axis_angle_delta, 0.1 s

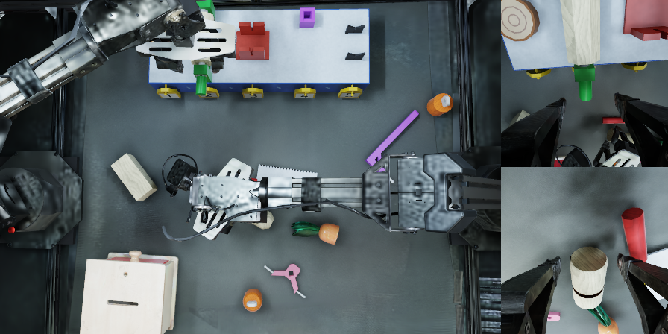R -12 38 26, -9 -14 -99, 87 -50 -1, 58. L 229 97 170, 0 0 -100, -3 -100 0, 50. Camera -5 -37 868, 8 6 -99, 0 -100 -6

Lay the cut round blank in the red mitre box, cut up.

right position: 0.0 0.0 0.0; gripper: 5.6
left position: 0.0 0.0 0.0; gripper: 5.0
